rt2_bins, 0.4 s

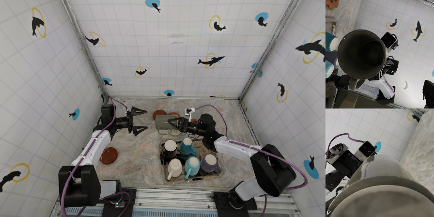R 312 24 252, 32 95 -6, 42 -20 -88, 78. L 303 162 281, 26 -96 -12, 34 -2 94, 96. Camera -124 46 864, 66 3 -75, 4 -100 -1

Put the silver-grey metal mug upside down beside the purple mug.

0 125 90 119 58 98 125 156 140 166 128 125 129 155 0
